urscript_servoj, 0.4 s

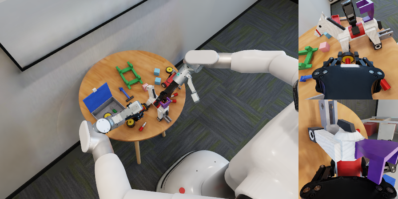R joints 59 25 -76 -57 -55 -55 1, 468 12 72, -2 82 -57, -1 57 82, 40. L joints -59 37 82 -50 -36 -35 -57, 497 101 85, 7 -87 -49, -94 11 -33, 26. Camera 134 358 932, 38 -33 -86, -64 -77 0
servoj([1.0238, 0.4375, -1.3279, -0.9988, -0.9535, -0.9536, 0.0115]) # right
rq_move(111) # right
servoj([-1.0219, 0.6481, 1.4312, -0.8715, -0.6256, -0.6141, -0.9902]) # left
rq_move(162) # left

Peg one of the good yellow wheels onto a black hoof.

servoj([1.0374, 0.4936, -1.3224, -1.0425, -0.9245, -0.9755, 0.0275]) # right
rq_move(55) # right
servoj([-1.2247, 0.7105, 1.4814, -1.0291, -0.4178, -0.4407, -1.0589]) # left
rq_move(48) # left
